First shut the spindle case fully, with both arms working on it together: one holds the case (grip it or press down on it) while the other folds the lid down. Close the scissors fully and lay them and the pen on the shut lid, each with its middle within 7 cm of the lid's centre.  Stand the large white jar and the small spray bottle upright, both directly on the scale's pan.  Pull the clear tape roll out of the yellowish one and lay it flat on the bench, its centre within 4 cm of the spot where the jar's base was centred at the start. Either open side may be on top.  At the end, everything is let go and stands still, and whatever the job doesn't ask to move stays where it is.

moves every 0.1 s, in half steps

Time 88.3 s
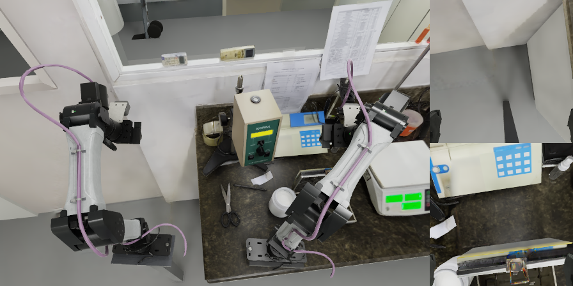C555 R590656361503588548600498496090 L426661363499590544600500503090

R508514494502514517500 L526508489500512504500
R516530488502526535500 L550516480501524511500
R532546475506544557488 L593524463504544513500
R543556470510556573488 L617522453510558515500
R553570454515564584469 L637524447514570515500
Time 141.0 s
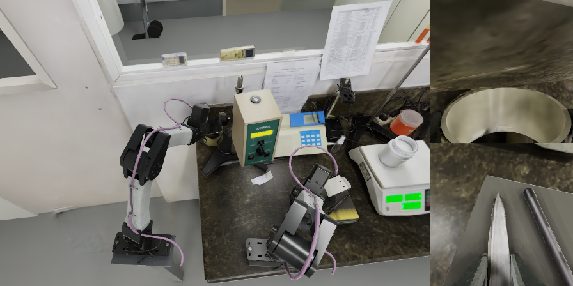C555 R607715340572566523534496406016 L495713420528565570592460500085

R500500500500500500517 L493440490495500503490
R500500500500500500514 L489420479500512509490
L487400469509526513490
L478406437526552525490
L469428411537572538490
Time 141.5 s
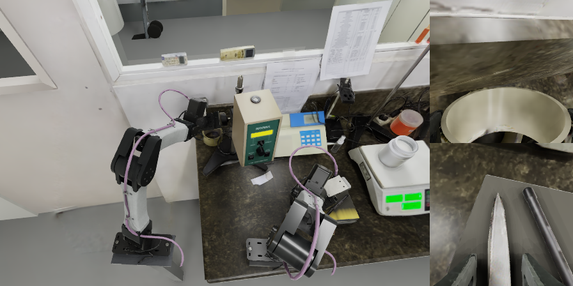C555 R607715340572566523534496406031 L491703415530565570594469488085

R496486497496500502500 L472466364545590545490
R494470492494500505500 L489478343553602543490
R501438506498498501500 L530480335557606530490
R511410526505496497500 L562474342560606517490
R525418568508478498500 L602468355561602501490
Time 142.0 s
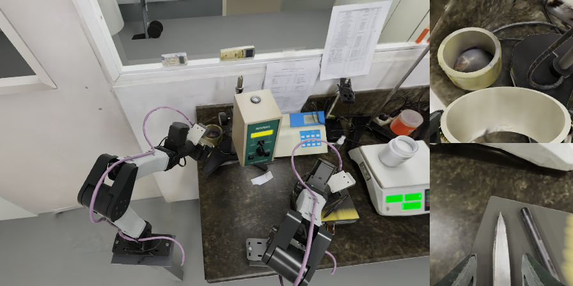C555 R608705341573564525534498406031 L488706385553559561577498436085

R529440599505462502500 L632466356560602490490
R544462648509442496510 L649462363557598480490
R555464687518428487510 L654456370555596475490
R563474699523424479510 L655458376549590469490
R567474701527424473505 L652470375539586467490
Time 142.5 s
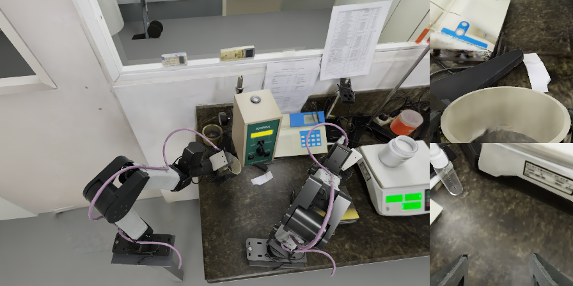C555 R618704366562564546560499420044 L516705360585540533530515406085

R561480682526430471500 L648484375520580463490
R555486665523436471500 L647484382505574462490
R541490627519448475500 L651478396488564459490
R528494598515460481500 L652478402473558460490
R513488563513472487500 L633486413469548464490
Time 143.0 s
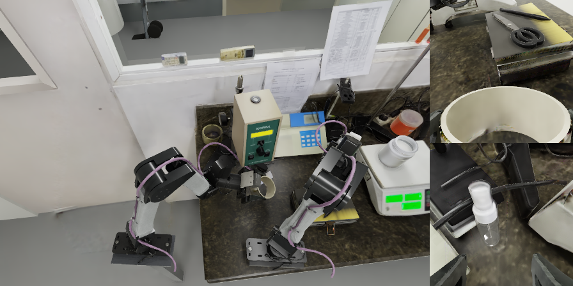C555 R627709388552555566580497439045 L547711340597525495492509401085

R505482542511482490500 L615496425470542470490
R502480530510486493500 L571516445477530480490
R502480526508490494500 L539534462483520488490
R501484524506490495500 L509538473490514494490
R500486522507492496500 L499534480494510496490
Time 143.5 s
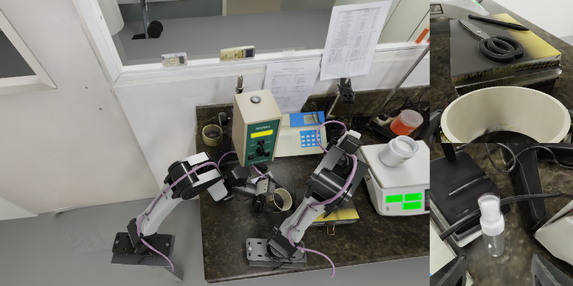C555 R627708390550552569582497443045 L559720333597517481481498402085

R501488520505492497500 L498516483497510495490
R499496512504494498500 L499506485497508495490
R499500507 L497506486496508497490
L495504485496508500490
L495504485496508502490
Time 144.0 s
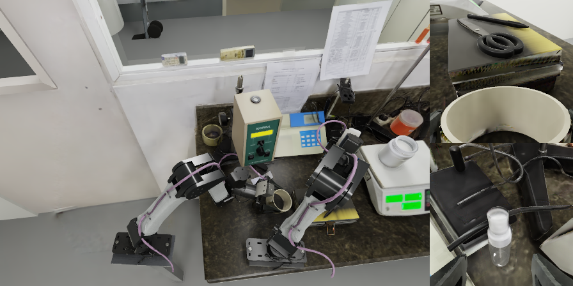C555 R627706393549549572584497446045 L560722333597514480480498402085

L495504485496508502490
L495504485496508502490
L495504485496508502490
L496504487496508502490
L496506488496506502490
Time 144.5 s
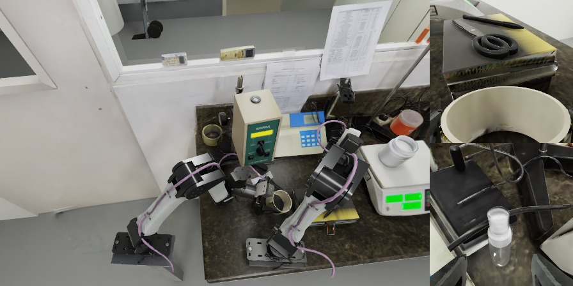C555 R627706393548549572584497446045 L559722331597514478478498403085

L496506493
L498506496
L499504498
L499504498
L500504500
hold
L500504500
hold
L500504500
L500504500
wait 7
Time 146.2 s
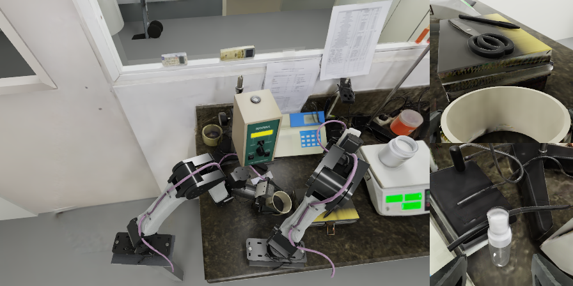C555 R627706393548549572584497446045 L559722331596514476476497403085

R515502521498500501495 L500504500499500503514
R533504544497502504495 L500504500499500503506
R537504551 L500504500499500503505
R526508543497500504500 L501494502
R509514522 L503486501504500494500
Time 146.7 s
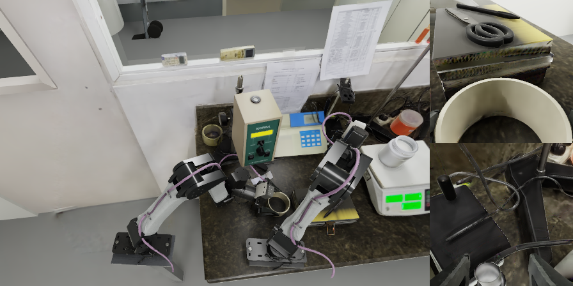C555 R634704401550547573584497445041 L559724330596517476477494403089

R502516513496500504500 L504484503504498494500
R496516504496500504500 L475474504505502493500
R494512501 L447466506505504493500
R493510499 L419460513505504493500
R491510500 L411442527506502490500
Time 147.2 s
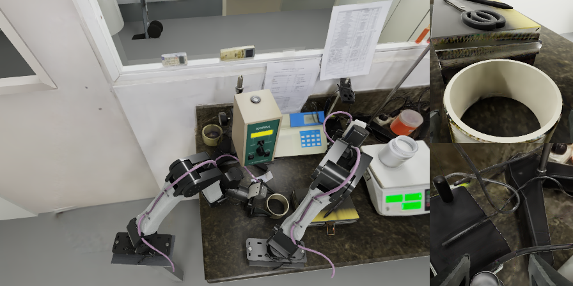C555 R635705402549548573584497445041 L550725331595519475477491403089

R491510500 L428420527506502490500
R493510499 L446410518504504496500
R494510501497500504468 L469402509507504492500
R494506501499500503468 L479406508509502491500
R495504503498500501484 L484444504504502496500
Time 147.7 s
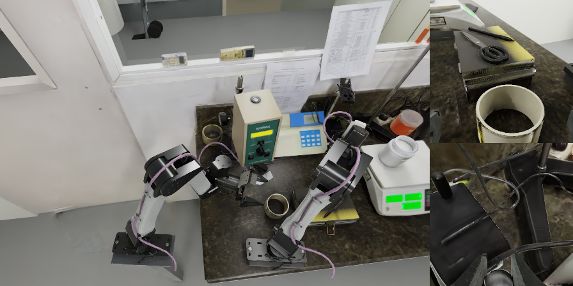C555 R635706402549549572583497445017 L543710335596514476477495403089

R495504503498500501493 L486476503
R495504503498500501493 L487494500
R496504500499500503493 L488494499
R497504499 L488492499
R497504499 L489490501
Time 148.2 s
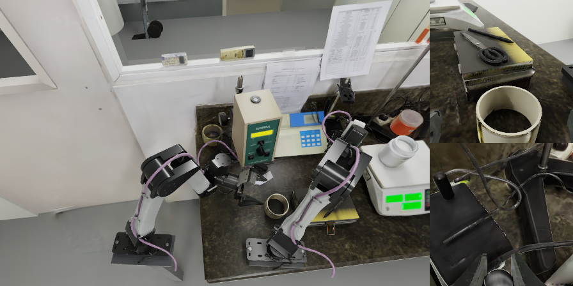C555 R634706402550549572583497445017 L542708335596515476477494403089

R499504498 L491488500
R499504498 L496486500
R499504498 L500492500
hold
hold
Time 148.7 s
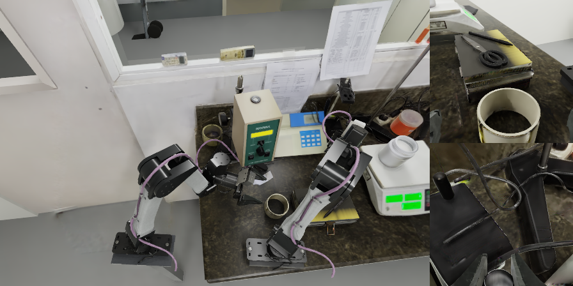C555 R634706402549549572583497445016 L541706335596514476476496403089

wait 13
R490488480496498502490
R482472460494496505490
R477440440492496506490
R473406428494494505490
R491366419503494501490
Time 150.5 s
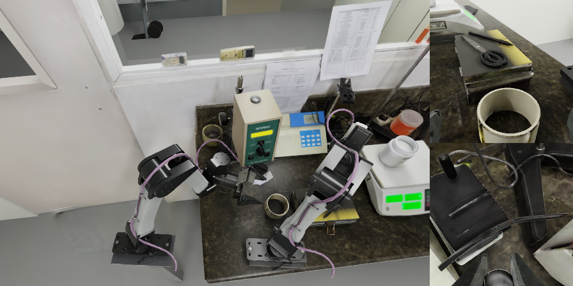C555 R631701394545558568584499445016 L541706335596514476476496403089

R502342414510490497490
R527352402511488495490
R547366396508486494490
R576384397509488491490
R590396397509490487490
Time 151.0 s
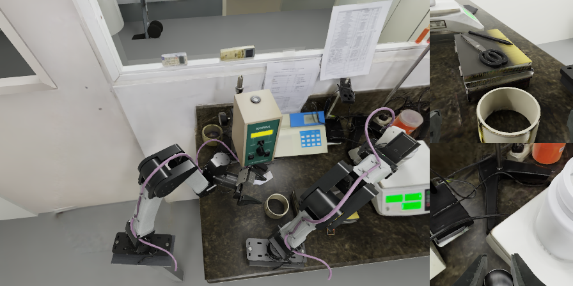C555 R643679371545557569583502444016 L541707335596514476476496403089

R597420407510492484490
R600446419510492484490
R580484454508492485490
R559506480507492483490
R528506502507490483490
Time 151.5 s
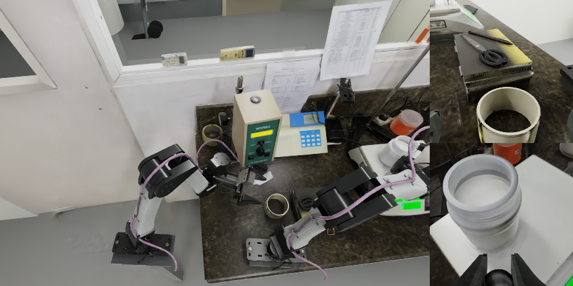C555 R660679355548555568581502441016 L541707335596514476476496403089

R513496513508490480490
R507494510507492483490
R504498507506494486490
R504498503504496489490
R504498503503496492490
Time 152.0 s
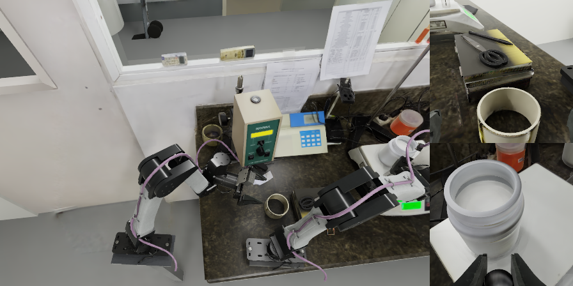C555 R661679356548551571583500444016 L541707335596514476476496403089

R503498501503496492490
R501500502503496492490
R501500502501496493530
R502500504502498495530
R502498504502498495522
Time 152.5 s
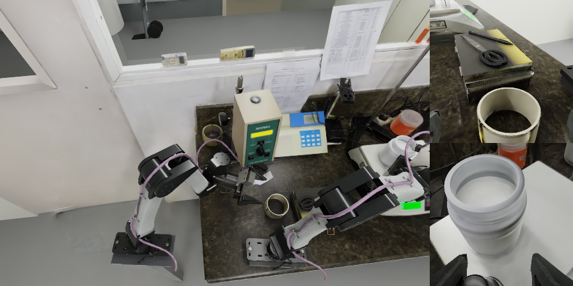C555 R661680356548552571583500444044 L541707335596514476476496403089

R504488503504498494500
R505484502503498492500
R504484503504498494500
R483476484501498497500
R463466462501496502500
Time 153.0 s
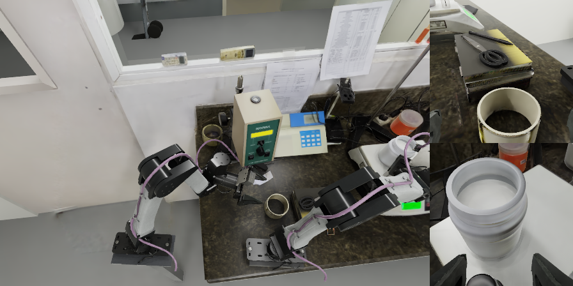C555 R660680356547550572584499446045 L541707335596514476476496403089

R447450439500498504500
R439430427500498504500
R449408443
R460400460499498503500
R476408478499498503500
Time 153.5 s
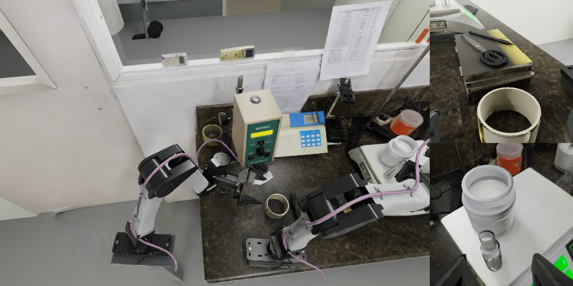C555 R655666345548550572584498445045 L541707335596514476476496403089

R485414487499500498500
R484442490
R485466492
R485478492
R487476493
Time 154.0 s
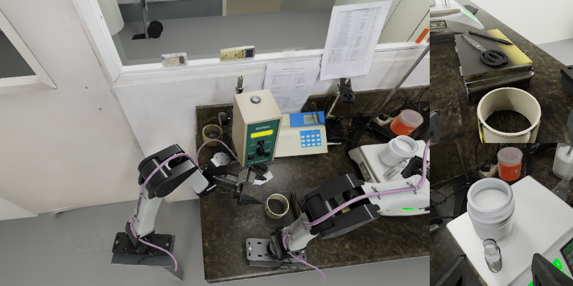C555 R654661344548550572584498445045 L541707335596514476476496403089

R490474494
R490472494
R493472495
R495478498
R497490499
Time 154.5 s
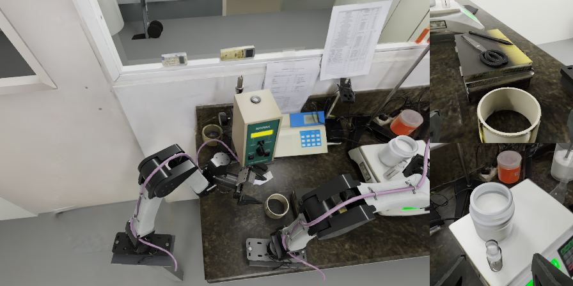C555 R653657343549549572584497445045 L541707335596514476476496403089

hold
R500506500
R501504502
R503504501
R503504501
R503504501
R503504501
R503504501
R503504501
hold
R503504501
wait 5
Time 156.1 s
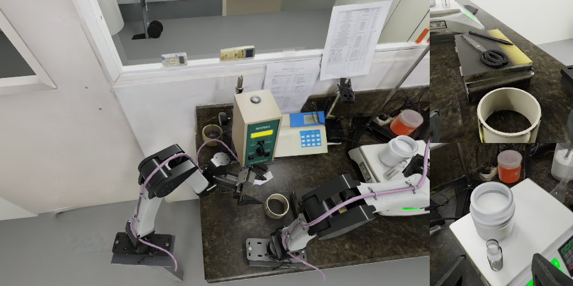C555 R653657343549550572584498445045 L541707335596514476476496403089

hold
hold
hold
hold
hold
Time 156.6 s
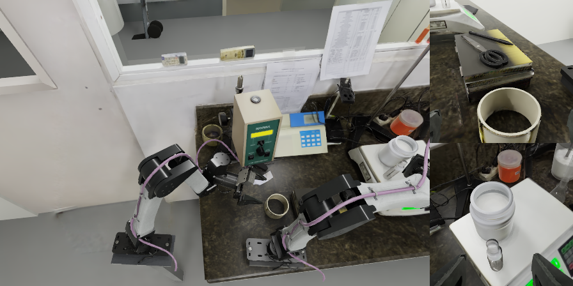C555 R653657343549550572584498445045 L541707335596514476476496403089

hold
hold
hold
hold
hold
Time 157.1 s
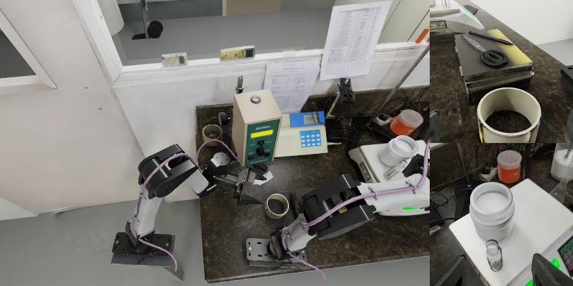C555 R653657343549549572584498445045 L541707335596514476476496403089

hold
hold
hold
hold
hold
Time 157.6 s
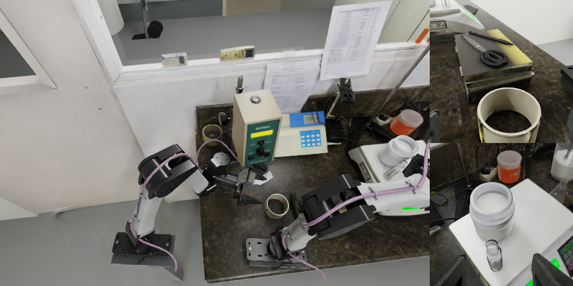C555 R653657343549549572584498445045 L541707335596514476476496403089

done
